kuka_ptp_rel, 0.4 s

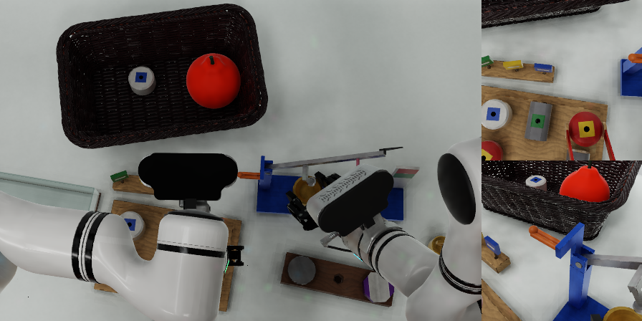R joints 95 109 -45 103 168 63 171, 341 -52 69, 55 38 -74, 57 -82 0, 43. L joints -59 -103 -43 -115 -50 101 83, 237 85 138, 17 0 -98, 0 -100 0, 43. Camera 93 41 1025, 29 0 -96, 1 -100 0

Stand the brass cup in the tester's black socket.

R: PTP_REL {A1 -3.16, A2 -0.56, A3 1.59, A4 -1.99, A5 -0.41, A6 -0.91, A7 -3.41}
R: GRIP(0.0)
L: GRIP(34.4)
